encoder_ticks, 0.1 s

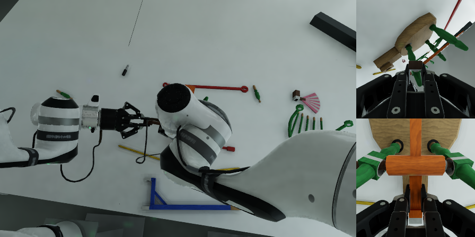R joints 37 11 12 -121 -15 135 65, 392 36 92, 13 -2 -99, -7 -100 1, 17. L joints -1 -2 -10 -152 -98 120 9, 436 163 103, 25 -89 -39, 79 -4 61, 22. Camera 140 8 756, 45 5 -89, 14 -99 1
2473,2171,2187,677,1883,3587,2784,17,2036,2028,1931,323,930,3417,2156,22

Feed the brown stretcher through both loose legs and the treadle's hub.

2473,2171,2187,677,1883,3587,2783,0,2025,2030,1921,328,914,3429,2163,0
